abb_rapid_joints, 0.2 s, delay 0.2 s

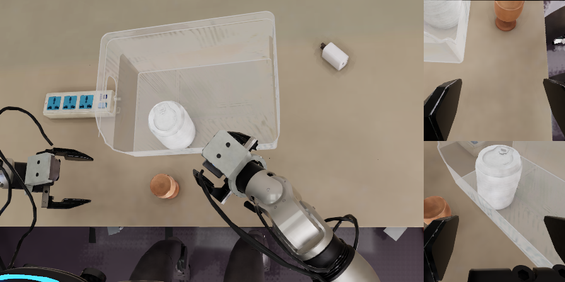R joints -29 -57 15 -30 60 49 18, 283 -50 120, 44 74 -51, 84 -54 -6, 81. L joints -14 80 -8 -2 -36 8 -78, 220 207 96, 11 -70 -71, -99 -16 1, 81. Camera 155 -194 705, 24 24 -94, 11 -97 -22
T_ROB_R: MoveAbsJ [-28.7,-57.1,15.4,-30.5,60.3,49.4,18.2], vmax, fine, tool0;
T_ROB_R: g_MoveTo 81.1;
T_ROB_L: MoveAbsJ [-14.5,79.7,-8.4,-1.9,-36.2,7.5,-77.6], vmax, fine, tool0;
T_ROB_L: g_MoveTo 80.6;

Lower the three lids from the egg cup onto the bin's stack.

T_ROB_R: MoveAbsJ [-24.4,-58.6,13.3,-32.5,57.3,43.9,19.8], vmax, fine, tool0;
T_ROB_R: g_MoveTo 81.8;
T_ROB_L: g_MoveTo 81.8;
